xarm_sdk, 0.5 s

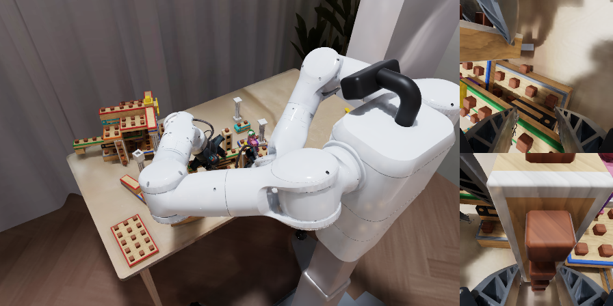R 371 42 67, 69 -16 -71, -18 -98 5, 31. L 451 105 85, 0 -50 -87, -3 87 -50, 39. Camera -238 542 957, 57 -40 -71, -58 -82 0
right.set_servo_cartesian([371.5, 41.6, 66.8, 175.9, -44.8, -7.5])
right.set_gripper_position(301)
left.set_servo_cartesian([451.4, 104.8, 85.4, -150.2, -1.1, -178.5])
left.set_gripper_position(378)

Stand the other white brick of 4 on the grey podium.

right.set_servo_cartesian([377.0, 45.5, 45.7, 179.0, -45.0, -12.1])
right.set_gripper_position(0)
left.set_servo_cartesian([451.4, 102.5, 77.9, -149.6, -0.3, -179.3])
left.set_gripper_position(387)
